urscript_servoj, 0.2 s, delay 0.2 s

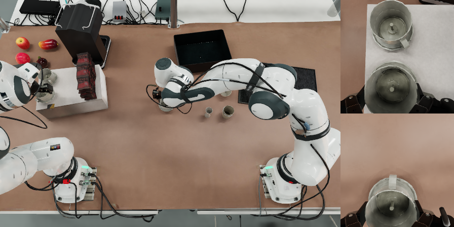R joints 46 42 13 -91 -11 131 72, 377 52 51, -1 -2 -100, -15 -99 2, 76. L joints 14 -27 11 -166 3 154 13, 365 683 180, 25 4 -97, 16 -99 0, 76. Camera -191 18 1187, 40 1 -92, 0 -100 -1
servoj([0.7972, 0.7254, 0.2212, -1.5877, -0.1984, 2.2871, 1.2548]) # right
rq_move(38) # right
servoj([0.2472, -0.4729, 0.1967, -2.9012, 0.0569, 2.6901, 0.2268]) # left
rq_move(39) # left

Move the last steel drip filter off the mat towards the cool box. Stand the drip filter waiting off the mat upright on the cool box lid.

servoj([0.7981, 0.7600, 0.2155, -1.5800, -0.2101, 2.3321, 1.2615]) # right
rq_move(152) # right
servoj([0.2306, -0.4086, 0.2148, -2.9083, 0.0401, 2.7533, 0.2453]) # left
rq_move(153) # left
